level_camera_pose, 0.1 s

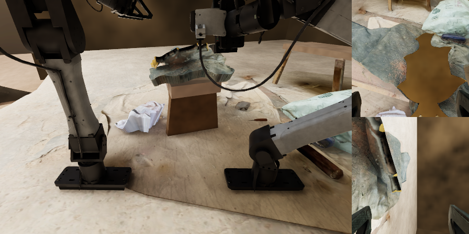R 101 38 577, -36 21 91, -6 -98 20, 74. L -102 -2 693, 81 46 36, 42 -4 -91, 88. Camera 425, 0 46 89, 100 1 0
R525510394464521591494402520074 L474500423581546536542496409088

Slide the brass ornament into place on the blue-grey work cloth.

R518513397468533589480406528066
